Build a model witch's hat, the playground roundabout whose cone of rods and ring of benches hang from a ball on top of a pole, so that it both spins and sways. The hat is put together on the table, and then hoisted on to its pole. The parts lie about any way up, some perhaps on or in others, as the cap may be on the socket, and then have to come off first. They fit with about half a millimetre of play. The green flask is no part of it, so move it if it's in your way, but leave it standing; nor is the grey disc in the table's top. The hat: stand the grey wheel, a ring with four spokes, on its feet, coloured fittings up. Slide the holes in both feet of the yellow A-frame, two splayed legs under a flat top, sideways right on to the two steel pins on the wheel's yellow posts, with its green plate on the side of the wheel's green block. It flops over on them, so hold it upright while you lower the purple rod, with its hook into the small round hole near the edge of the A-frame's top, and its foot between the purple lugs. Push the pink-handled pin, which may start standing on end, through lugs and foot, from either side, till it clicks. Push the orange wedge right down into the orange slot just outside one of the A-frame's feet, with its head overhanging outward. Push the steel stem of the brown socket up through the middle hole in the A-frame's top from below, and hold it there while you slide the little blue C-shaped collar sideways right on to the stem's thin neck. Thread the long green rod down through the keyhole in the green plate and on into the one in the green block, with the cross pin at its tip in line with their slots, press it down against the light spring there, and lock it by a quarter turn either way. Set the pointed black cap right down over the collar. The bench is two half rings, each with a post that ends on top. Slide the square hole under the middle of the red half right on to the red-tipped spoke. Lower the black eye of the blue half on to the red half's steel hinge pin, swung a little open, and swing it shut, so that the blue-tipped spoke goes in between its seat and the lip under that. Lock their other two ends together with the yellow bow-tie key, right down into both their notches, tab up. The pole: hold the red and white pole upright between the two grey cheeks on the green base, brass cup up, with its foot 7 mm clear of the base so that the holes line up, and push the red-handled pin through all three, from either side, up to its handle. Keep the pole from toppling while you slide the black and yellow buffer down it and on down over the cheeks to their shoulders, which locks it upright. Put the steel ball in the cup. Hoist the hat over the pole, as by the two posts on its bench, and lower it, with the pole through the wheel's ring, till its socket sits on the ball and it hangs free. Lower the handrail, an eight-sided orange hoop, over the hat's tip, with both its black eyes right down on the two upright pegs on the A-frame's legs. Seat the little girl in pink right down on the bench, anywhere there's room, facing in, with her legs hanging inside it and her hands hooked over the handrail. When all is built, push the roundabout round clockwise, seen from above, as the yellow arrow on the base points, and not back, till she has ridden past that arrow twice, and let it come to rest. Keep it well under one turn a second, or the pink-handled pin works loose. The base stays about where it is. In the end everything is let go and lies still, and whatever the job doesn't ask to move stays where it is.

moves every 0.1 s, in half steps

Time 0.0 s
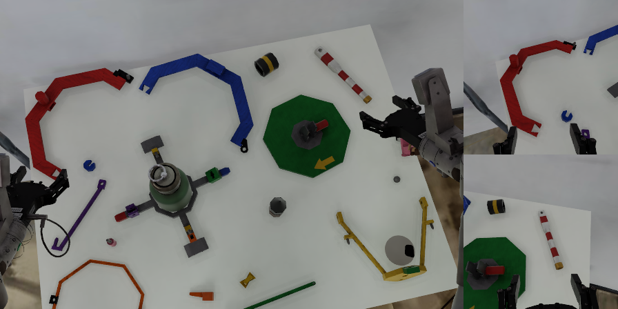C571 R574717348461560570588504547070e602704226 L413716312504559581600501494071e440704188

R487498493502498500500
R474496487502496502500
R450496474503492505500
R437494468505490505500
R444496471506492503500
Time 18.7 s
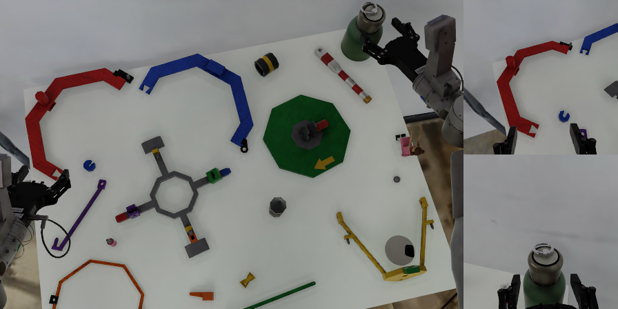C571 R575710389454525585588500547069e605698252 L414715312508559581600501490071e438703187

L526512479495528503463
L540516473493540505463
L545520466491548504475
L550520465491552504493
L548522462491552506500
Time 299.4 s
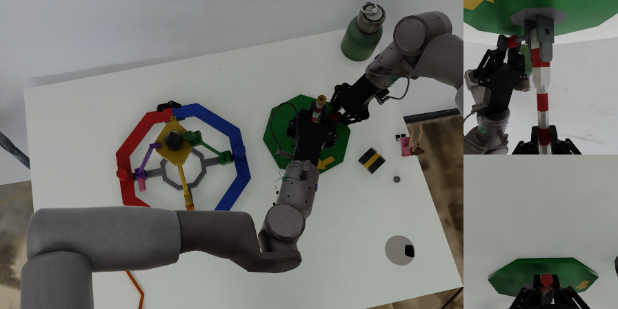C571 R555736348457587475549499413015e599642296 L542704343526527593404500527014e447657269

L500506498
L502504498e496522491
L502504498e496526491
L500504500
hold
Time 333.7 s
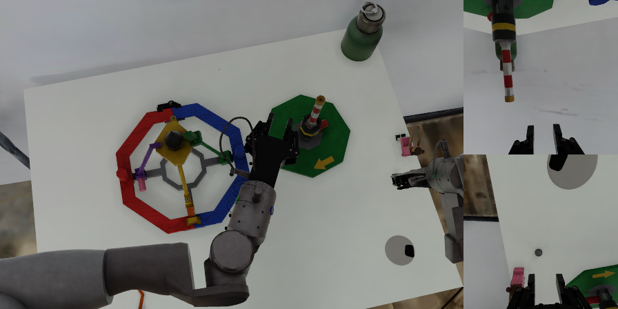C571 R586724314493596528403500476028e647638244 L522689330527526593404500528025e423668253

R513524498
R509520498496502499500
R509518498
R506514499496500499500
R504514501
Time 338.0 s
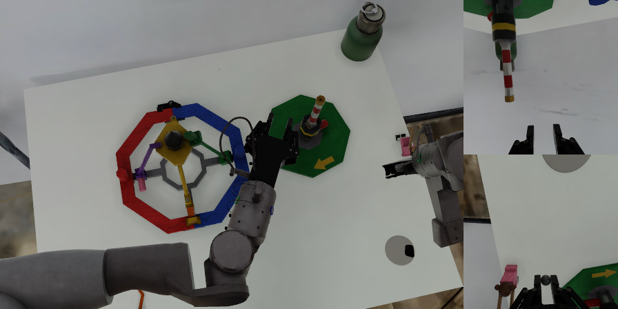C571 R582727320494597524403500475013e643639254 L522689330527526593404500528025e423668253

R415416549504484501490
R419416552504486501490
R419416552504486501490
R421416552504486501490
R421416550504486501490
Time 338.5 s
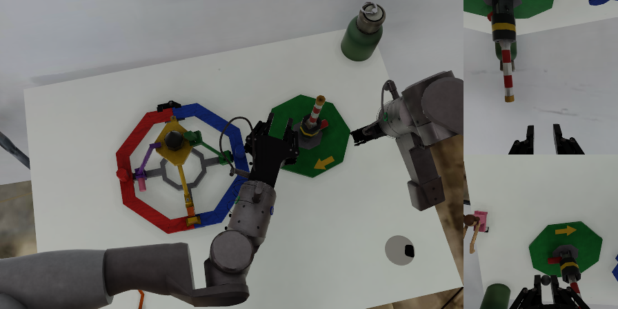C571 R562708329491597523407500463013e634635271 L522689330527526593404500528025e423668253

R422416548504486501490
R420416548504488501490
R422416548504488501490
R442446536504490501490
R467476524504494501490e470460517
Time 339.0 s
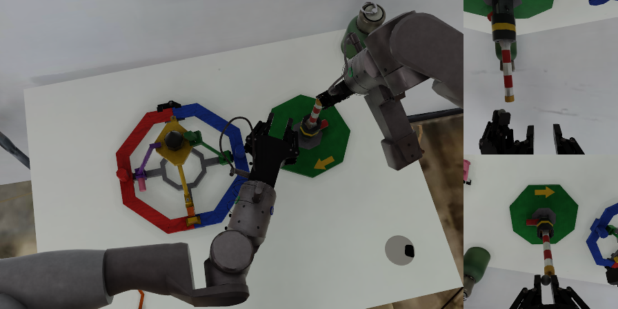C571 R545690339488596523411500454013e620626284 L522689330527526593404500528025e423668253

R481494513e480462506
R489492514
R490494510
R495502505
R497508504e496488499
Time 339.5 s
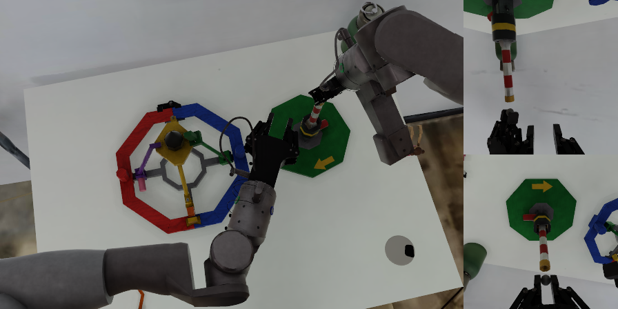C571 R541691341487596523412500453013e617622286 L522689330527526593404500528025e423668253

R498512502e496486499
R501504504
hold
R498496502
R498496502
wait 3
R500504500
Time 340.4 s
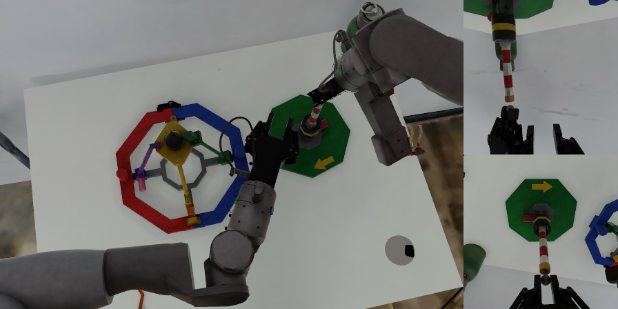C571 R541692341487596524412500453013e617620285 L522689330527526593404500528025e423668253

R500510500
R500512498
R500510498
R500508498
R500506498
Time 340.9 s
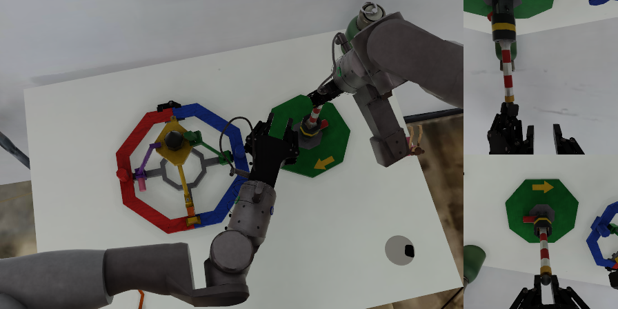C571 R542694342488596524412500453013e617621286 L522689330527526593404500528025e423668253

R500504498e498490500
R498504500e496486497
hold
hold
hold
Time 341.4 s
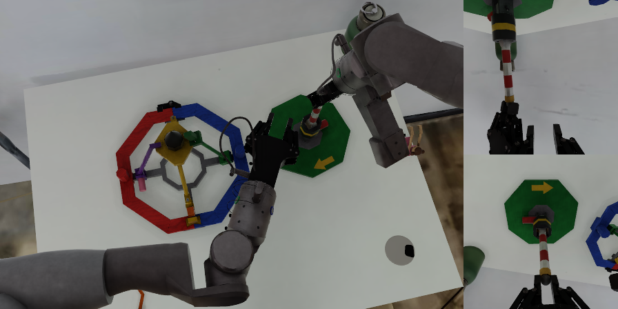C571 R541694342487596524412500453013e616619286 L522689330527526593404500528025e423668253

hold
R500500500500498500514
R500500500500498500508
R500500498498500500506
hold
hold
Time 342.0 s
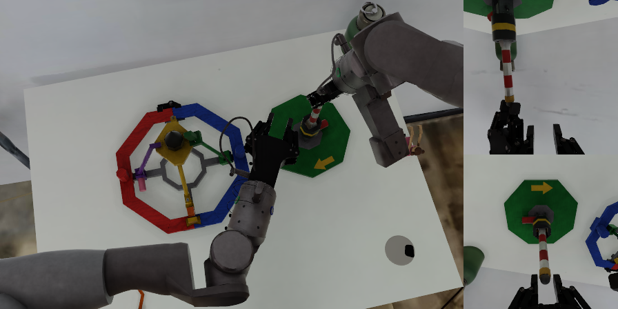C571 R541694341487596523412500452021e616619286 L522689330527526593404500528025e423668253

hold
R502496498
R502490498
R503480496500500500505
R503474494500500500505
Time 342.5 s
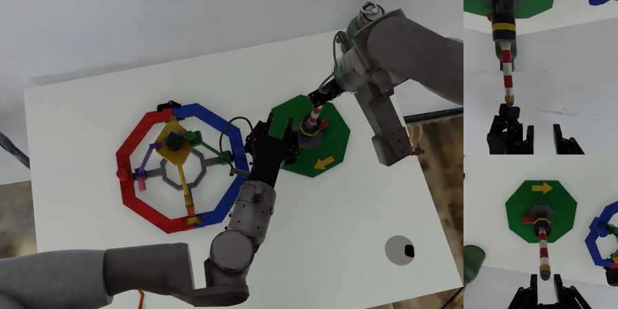C571 R542692341488597523412500452023e616618285 L522689330527526593404500528025e423668253

R506466491
R506462491
R503470494
R501482496
R501494494
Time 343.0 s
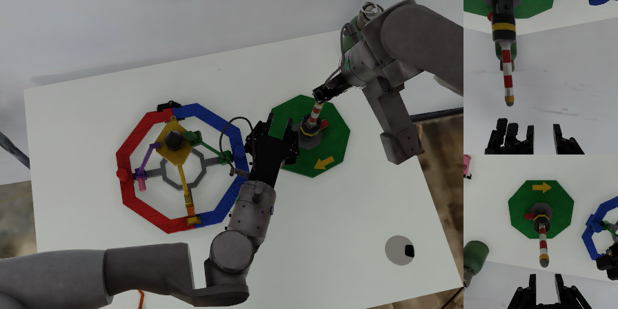C571 R542685340488596523412500452025e617615283 L522689330527526593404500528025e423668253

R501498496e501488494
Re501490496
hold
hold
hold
R489498494505494505500 L500484500
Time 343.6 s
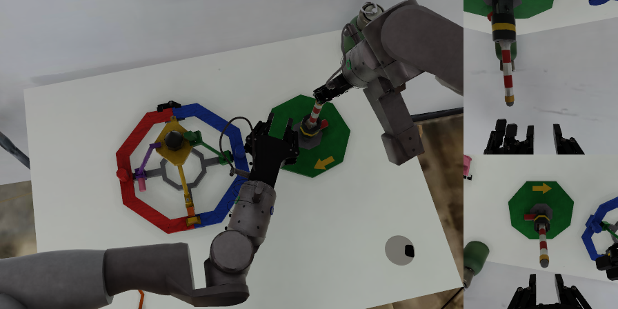C571 R542685339487596524412500452025e618614283 L522689330527527593404500528025e422667253

R480496488509488508500 L500468500
R461520472513480515510 L477448506501504504510
R446542465519472520510 L451442509500510510510
R440570450518468524507 L418446515497512516507
R438580450520468524500 L403456516494514519500
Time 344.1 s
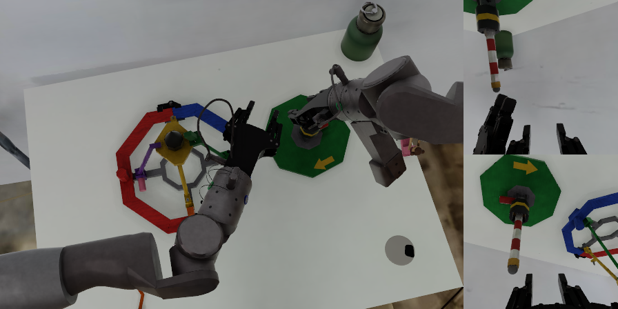C571 R530693334466587536425498434035e624625280 L512680331532533589407493536035e412658248

R439590446518468522500 L395466508492512521500e422440430
R441592446518468522500 L394474500488512520500e433446426
R449604449517472519500 L398482491482512517500
R454614451513474517500 L396482488479510514500
R464600467506482509500 L397490484478506510500
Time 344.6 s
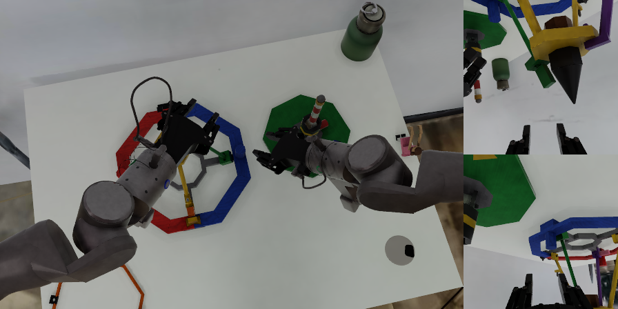C571 R515714325442571539445500417035e626638280 L488677328536553577414487550035e397644230

R470584488501492504500 L396496482476502508500
R477552504 L399514475475502505500
R485534503 L399524473477500502500
R493514505 L404548469482498499500
R500506502 L413566467486496497500
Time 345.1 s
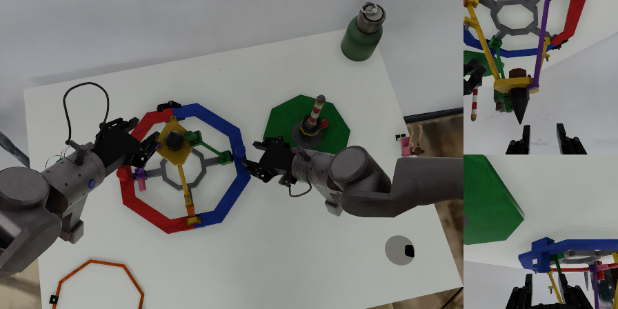C571 R511723325440570538447500415035e621643284 L466682321537566565416494554035e392639215

R502504500 L424584461488498498500
L433590459490498498500
L439598458492498498500
L443600458494498499500
L443602457494498499500
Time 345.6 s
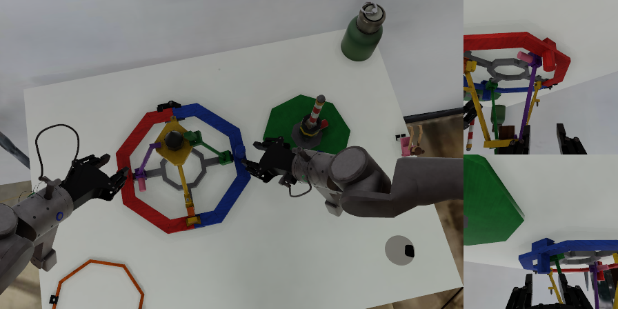C571 R511724325440570538447500415035e621643284 L448706311537569561415498553035e391641201

L443600457
L464588477
L486574497
L506544509
L508526510
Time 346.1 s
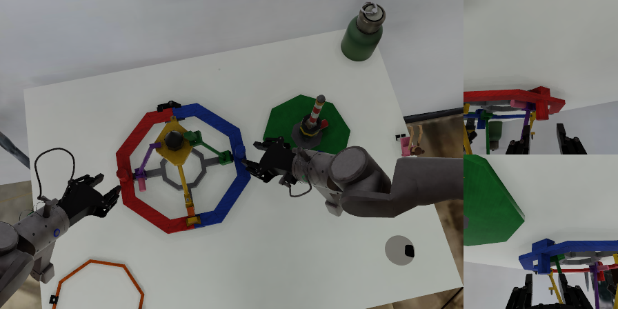C571 R511724325440570538447500415035e621643284 L443723309537571561415499553035e391643200

L507510507e500516508
L504504503e502512500
hold
hold
hold
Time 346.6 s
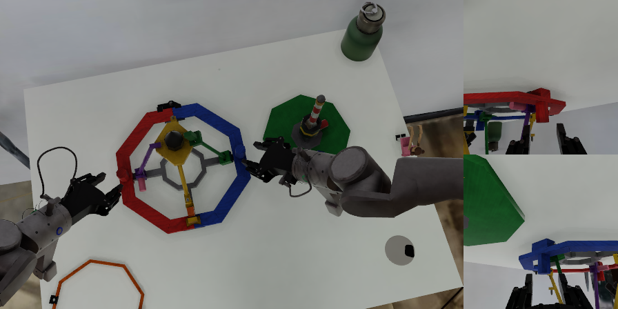C571 R511724325440570538447500415035e621643284 L443724309537570561415499553035e391645201

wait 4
R491508506 L504512509
R484516511 L509520516
R484518509 L511520516
R486516508498500500495 L510518514498500500496
R489514506498500500495 L506514511
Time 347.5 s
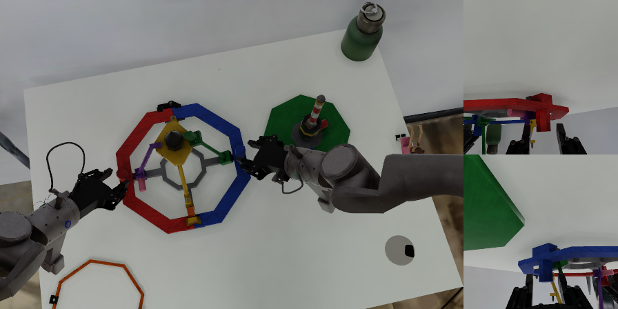C571 R508728327440571538447500415033e618644286 L445727313537571560415500553033e391647205

R489510504 L504512509
R491508504 L505512507
R491508504 L505512507500500500495
R491508504 L505510507500500500495
R491506502 L503508505
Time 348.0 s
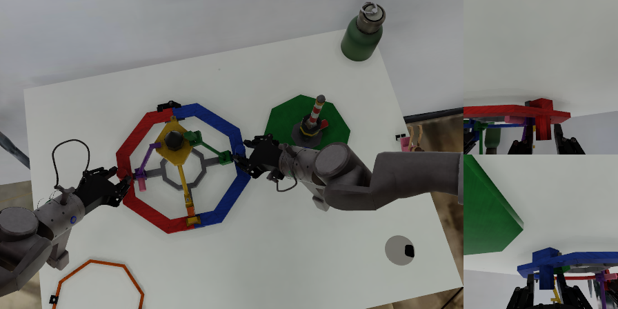C571 R506730328440571538447500415031e615645288 L446730315537571560415500553028e392649208

R494504501 L504506503
R496500499500500500469 L502504500500500500472
R498498500500500500469 L500502500500500500472
R500498500500500500481 L500500500500500500481
R500498500500500500481 L500500500500500500481
R498498500500500500481 L500500500500500500481
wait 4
R500486500 L500488500
